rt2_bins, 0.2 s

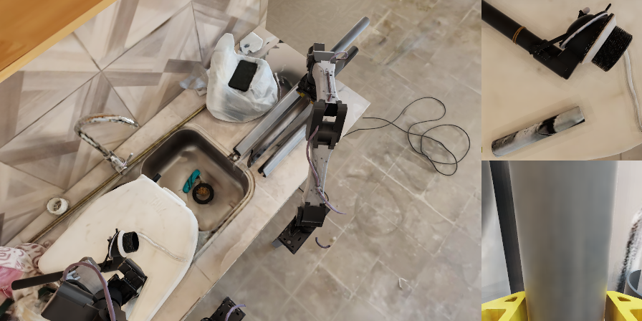R 300 -629 55, -1 -8 -100, -100 -1 1, 40. L 270 267 323, 47 -1 -88, -3 -100 -1, 94. Camera 69 30 1071, 23 -25 -94, -74 -67 0

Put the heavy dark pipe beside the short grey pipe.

0 128 129 121 128 128 128 255 128 128 128 128 128 128 0
